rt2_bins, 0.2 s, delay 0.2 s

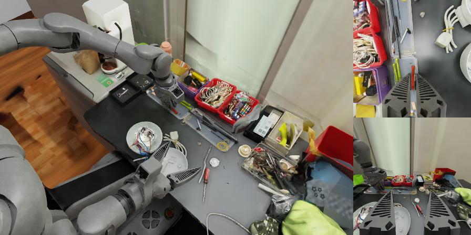R 351 -259 239, 93 2 -37, 2 -100 2, 119. L 576 13 39, 17 -2 -99, -98 10 -17, 15. Camera 93 -467 955, 41 38 -83, 69 -72 1

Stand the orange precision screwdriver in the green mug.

0 128 128 128 128 128 128 3 128 128 125 128 128 128 222
